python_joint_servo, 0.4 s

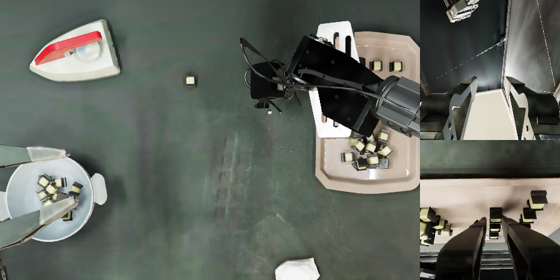R joints -36 32 2 -16 79 -29, 273 -209 23, -2 -46 -89, 100 -3 0, 22. L joints 36 -29 59 30 -53 -25, 148 130 367, 19 -93 33, 98 20 0, 42. Camera 145 7 861, 7 0 -100, -1 -100 0
right.servo_j([-0.637, 0.551, 0.041, -0.286, 1.373, -0.499])
right.gripper.move(0.022)
left.servo_j([0.623, -0.506, 1.021, 0.525, -0.919, -0.441])
left.gripper.move(0.042)

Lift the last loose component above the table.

right.servo_j([-0.611, 0.456, -0.082, -0.219, 1.467, -0.284])
right.gripper.move(0.023)
